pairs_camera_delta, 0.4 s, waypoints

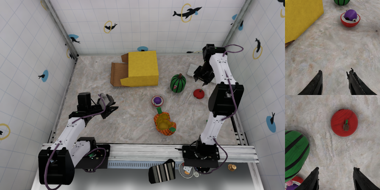R 346 -77 941, 2 49 87, 76 56 -33, 43. L -161 62 911, 76 -15 63, 52 73 -45, 32. Camera 946, -3 -50 -87

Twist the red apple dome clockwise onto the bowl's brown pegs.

R: position x=+24 y=+5 z=+37 rotation rx=-1.0 ry=+1.2 rz=+2.1 grip=-2 | L: position x=+0 y=+0 z=+0 rotation rx=+0.0 ry=+0.1 rz=+0.0 grip=-1
